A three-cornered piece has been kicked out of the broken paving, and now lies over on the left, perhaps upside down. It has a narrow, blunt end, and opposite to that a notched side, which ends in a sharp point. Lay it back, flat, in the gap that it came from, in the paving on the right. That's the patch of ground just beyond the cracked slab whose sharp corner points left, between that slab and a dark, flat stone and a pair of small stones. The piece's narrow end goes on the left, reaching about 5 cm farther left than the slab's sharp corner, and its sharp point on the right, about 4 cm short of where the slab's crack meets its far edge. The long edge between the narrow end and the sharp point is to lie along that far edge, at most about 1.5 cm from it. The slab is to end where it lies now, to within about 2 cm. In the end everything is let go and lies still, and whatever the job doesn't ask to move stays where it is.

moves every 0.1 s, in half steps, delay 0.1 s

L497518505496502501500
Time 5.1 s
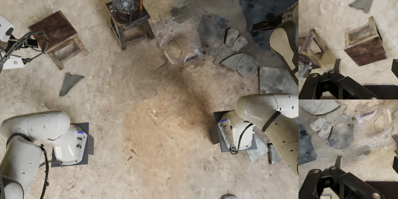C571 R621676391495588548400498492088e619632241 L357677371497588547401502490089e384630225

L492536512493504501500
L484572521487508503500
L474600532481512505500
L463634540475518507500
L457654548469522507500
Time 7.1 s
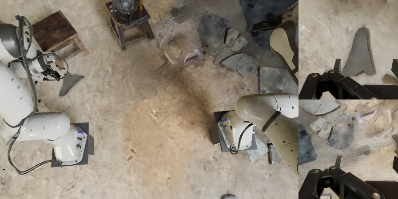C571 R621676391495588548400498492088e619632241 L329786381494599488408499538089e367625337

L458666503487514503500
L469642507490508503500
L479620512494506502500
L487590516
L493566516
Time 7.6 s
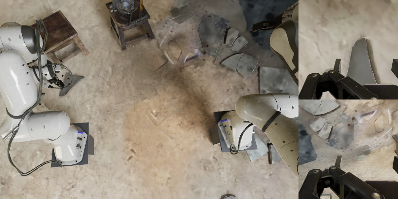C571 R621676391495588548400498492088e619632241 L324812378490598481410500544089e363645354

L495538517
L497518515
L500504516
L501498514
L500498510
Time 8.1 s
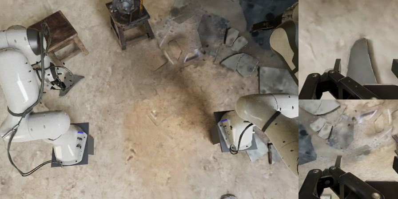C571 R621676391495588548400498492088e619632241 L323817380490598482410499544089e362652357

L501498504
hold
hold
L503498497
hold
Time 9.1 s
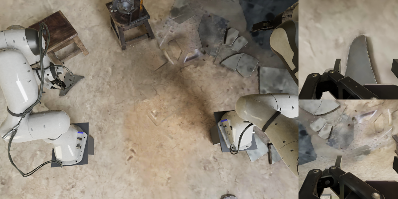C571 R621676391495588548400498492088e619632241 L323817380491598482410500544089e361652357

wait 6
L503512497
L503526497
L503552497
L503578497
L498594501
L494602508
L490596513
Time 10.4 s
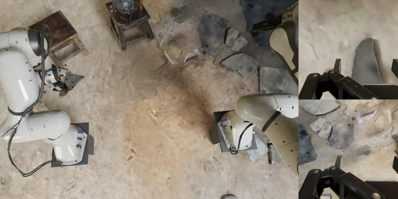C571 R621676391495588548400498492088e619632241 L325825378492598480410502544089e360658359

L489586514
L488570517
L490556519
L491544518
L493536516
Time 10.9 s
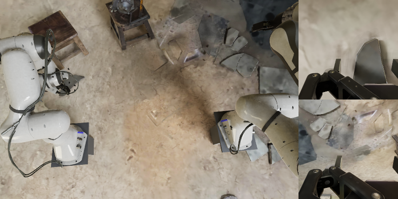C571 R621676391495588548400498492088e619632241 L325834378492598480411502545089e359666361

L493532514
L495530512
L495532512
L495532512
L495532512
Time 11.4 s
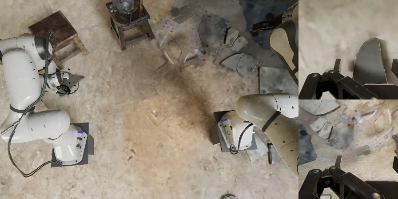C571 R621676391495588548400498492088e619632241 L325835378492598480411502545089e359668362

L495532509
L495528509
L495526509
L496524511
L496524511
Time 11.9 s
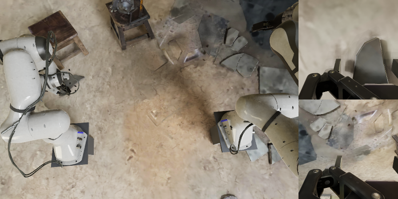C571 R621676391495588548400498492088e619632241 L324837378492598480411502545089e358670362

L496522511
L496522508
L497516505
L497510503
L497504503
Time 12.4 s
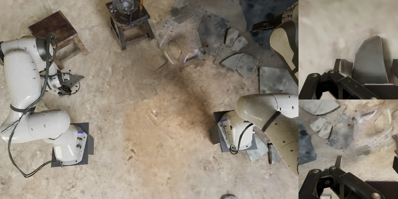C571 R621676391495588548400498492088e619632241 L324839379491598482410500544089e358672362

L497504503
L502490512
L508476522
L511478530
L516480529
L514482517
L512484505494504499500
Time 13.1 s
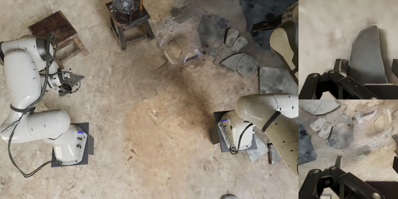C571 R621676391495588548400498492088e619632241 L325838385491598485410499543089e358672362

L509484495493504501500
L506486492492502499500
L505486491492502499460
L505486491493502501460
L503484495493502501460
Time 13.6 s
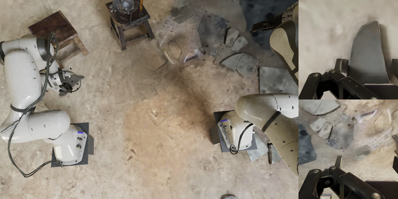C571 R621676391495588548400498492088e619632241 L326838385492598483410500543078e359672362

L498490494497502503460
L498490494497502503460
L498490494498502501460
L498492494
L499492493
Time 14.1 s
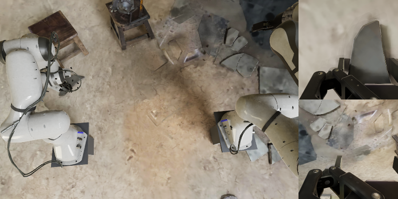C571 R621676391495588548400498492088e619632241 L326837385491598482410499544079e360671363

L499492493
L499492493
L499492493
L499492496
L500494500
L500494503
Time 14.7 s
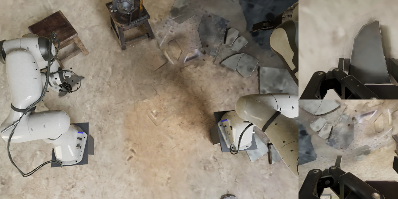C571 R621676391495588548400498492088e619632241 L326837383490598481410500544078e361671363

L501496504
L501498507
L501498507
L501498507
L493488504496506501490
L487476500490512503490
L477456501481522505490
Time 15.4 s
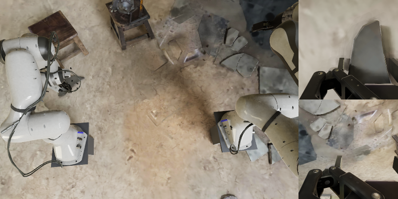C571 R621676391495588548400498492088e619632241 L325836383490597480411500546078e362669362

L470442501475530507490
L469432507471536508490
L469428510469540510490
L476428515469542513490
L480428516467544514490
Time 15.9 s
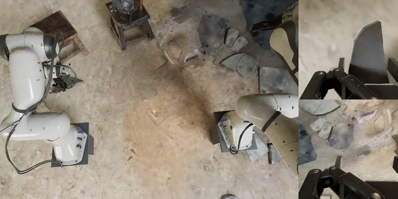C571 R621676391495588548400498492088e619632241 L320823383479592466422505562077e371663362

L491426520466548518490
L499424524464552522490
L513428523462552529490
L526432523461554534490
L538444518463550543490
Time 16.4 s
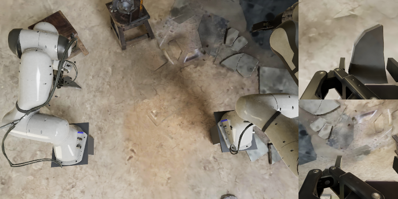C571 R621676391495588548400498492088e619632241 L321809384454578457443512581074e388660360

L543454514465546552460
L541470503468534552460
L537480498469524554460
L524490501477516547490
L514494507480510542490
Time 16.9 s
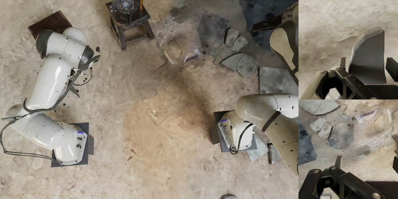C571 R621676391495588548400498492088e619632241 L333800381427551455456516588073e409664356

L506488513485506533490
L503478516486504527490
L521460519491500518490
L539442520495498512490
L583432520496482508490
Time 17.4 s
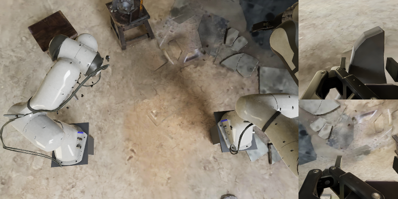C571 R621676391495588548400498492088e619632241 L336795381421538452454515588073e416669354

L624424515497466503490
L664432514499450498490
L686448513499444496490
L695466511499440493490
L695482511499438493490
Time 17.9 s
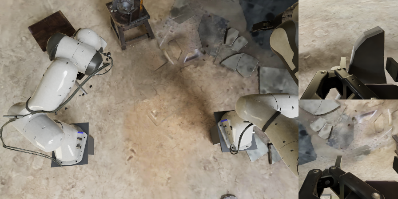C571 R621676391495588548400498492088e619632241 L362781383435537433433513573073e417665353

L693496512498436494490
L692506514498436494490
L693516518498436494490
L694524517498438494490
L697528517495438494490
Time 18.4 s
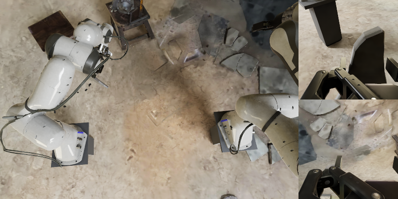C571 R621676391495588548400498492088e619632241 L397776384467541415410512541073e413669356

L700528517495440494490
L702530516495440494490
L702528516496438493490
L703528515496438493490
L704526516496438493490
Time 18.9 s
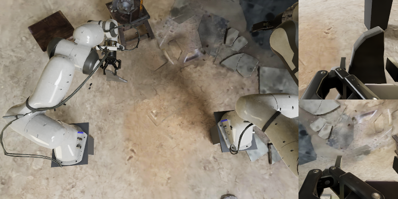C571 R621676391495588548400498492088e619632241 L432779385500542409401511505073e411676358

L706532518498436491490
L707538519499434493490
L707542519499434493490
L706544518499432493490
L692546514498436491490
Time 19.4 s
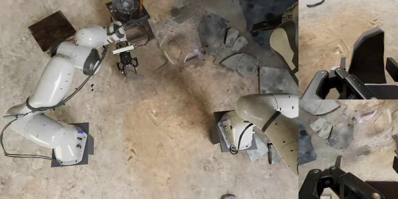C571 R621676391495588548400498492088e619632241 L468784388533545417406513469073e412679358

L679548511498440494490
L650548509496448495490
L628548511496454495490
L595542512496466495490
L572536516495476494490
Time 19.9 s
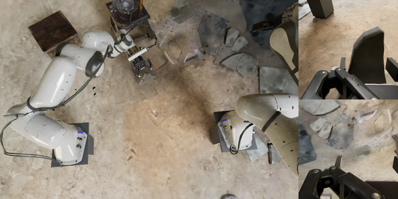C571 R621676391495588548400498492088e619632241 L493792387554546429417513446073e416680356

L550524516496482493490
L538516521496486493490
L533512525496486493490
L533508525496486493490
L533508525496486493490
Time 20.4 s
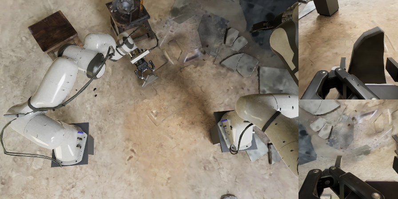C571 R621676391495588548400498492088e619632241 L495794387555546430418513444073e417682356

L532508523498488491490
L528510518499490493490
L520506515499492496490
L512502511
L505496506
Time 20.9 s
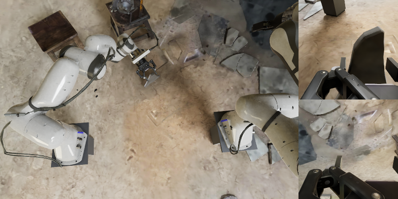C571 R621676391495588548400498492088e619632241 L499796389560543433422514439073e417685356

L501494504
L500494500
L499496498
L498498494
L498498494
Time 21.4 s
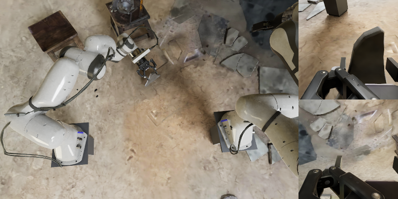C571 R621676391495588548400498492088e619632241 L499795390561543433422515439073e416686356

L498498494
L496508495
L496520495
L495526494
L496532493
L499532496503502500490
L502530499
L504526499507502502490
L506526501508502501490
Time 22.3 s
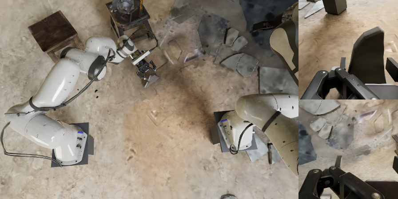C571 R621676391495588548400498492088e619632241 L499799388561543433423513438073e416688356

L506526498510504502490
L506526492511504504490
L508524488514506507490
L512526483517504512490
L520532474528504518490
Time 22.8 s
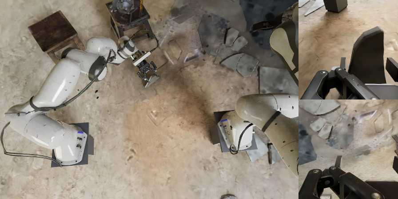C571 R621676391495588548400498492088e619632241 L500800388560545434422513438073e419686355

L525536464537504526490
L531546456549504535490
L532554451558504543490
L529560453564504546490
L523564458566504549490
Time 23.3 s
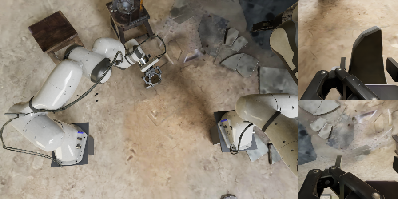C571 R621676391495588548400498492088e619632241 L509805378550567445420512442073e429676346

L512566467566504549490
L504564473563504549490
L496562480559504547490
L493560485558506546490
L489560493554504544490
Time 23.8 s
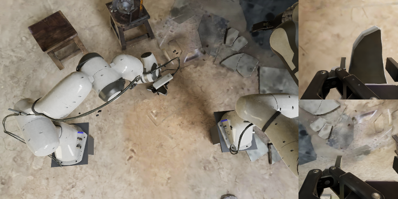C571 R621676391495588548400498492088e619632241 L517817368528592473417509445073e446672327

L488562502553504542490
L488560510549504538490
L490558519546506535490
L490556526544506531490
L493554532542504530490
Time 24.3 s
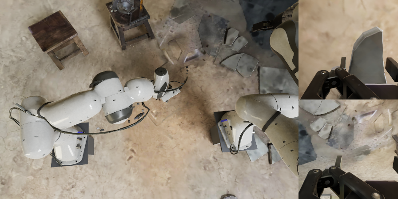C571 R621676391495588548400498492088e619632241 L518826363506600495415503447072e455679309

L491554536543504527490
L491552536540506527490
L488548536536508525490
L486544537532508523490
L486534540525508518490
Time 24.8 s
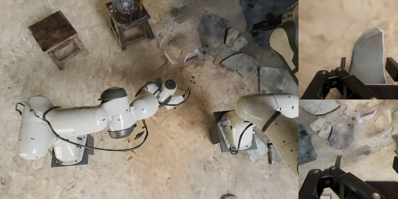C571 R621676391495588548400498492088e619632241 L518833362493599512415501447072e458690297

L486528540523508515490
L484520541519508513490
L484514541516508510490
L484510541513508510490
L484508541512508508490
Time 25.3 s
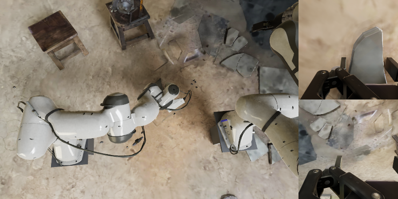C571 R621676391495588548400498492088e619632241 L519836362490598516416500446072e458695294

L483506540512510508490
L483506540512510508490
L488504536511508507490
L496498527508506504490
L500496516506504501490
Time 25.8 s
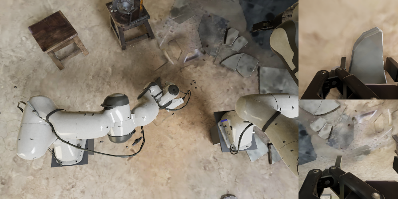C571 R621676391495588548400498492088e619632241 L516837366487597520414499448072e458697294

L504496505
L506496498
L507496496
L507496496
L507496496
L507496496
L507496496
L507496496
R498516510497498500492 L503498497500500500517
R495532519496498498492 L500500500500500500517
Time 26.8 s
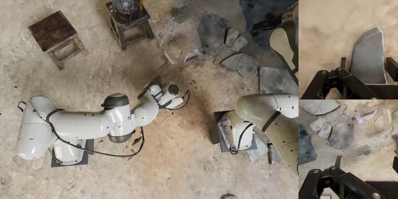C571 R621676391495588548400498492086e619630242 L516837367486597521414499449072e458698294

R490564539489494496494 L503482495500500500517
R484592560485492494500 L501466486498498501511
R475624577481488492500 L484436474494496502500
R471648588477486491500 L461408468493496504500
R461664588474486490500 L415388472490494503500
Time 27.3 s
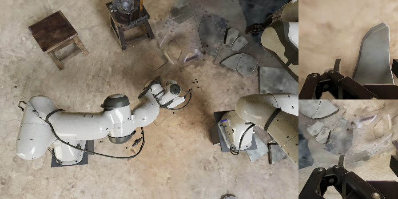C571 R617691399495591541401499489080e620621255 L519829370489596526413503450089e458691293

R457670587473484489500 L376376475487496503500
R448672579473484489500 L338382475481496502500
R443668572473484489500 L315392473477498501500e460298527
R431664561474484490500 L303406467475498497500e446306547
R424664552475486492500 L303416462472498494500
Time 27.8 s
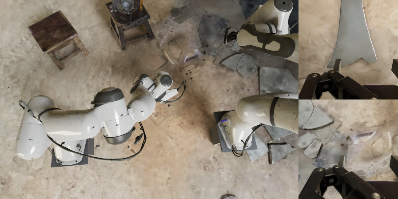C571 R608722408497597525402502479080e618606288 L498808376488596525414503449089e456667293

R411662537474486493500 L308422464471498493500
R402660523475488495500 L316424464471498490500
R394654506476490496500 L320428466473500489500
R390650495476490496500 L324430468474500487500
R384642478480490498500 L328432470476500486500
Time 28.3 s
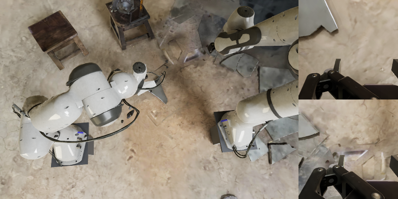C571 R591750408499600508405502469080e610607320 L462796380489598516414499449089e444644305

R381636468483490498500 L331434473479500486500
R379628457493490501500 L336436476480500485500
R379622447501490504500 L340438478480500485500
R379614434508490506500 L353444478482500484500
R381608424511490507500 L367448480483500485500e372428533
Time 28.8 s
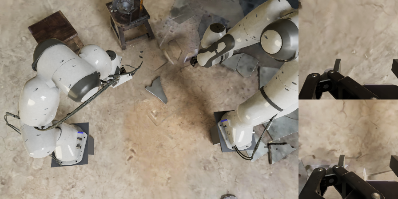C571 R568773398498600503408499460080e597615339 L428786384492599508414497449089e425629318

R384602412512490505500 L393456476486500486500
R389598405512490505500 L416462476487502487500
R393594401514490504500 L444472473488502489500
R395592400514490504500 L466478471488504489500
R399590402514492504500 L490486469488504492500
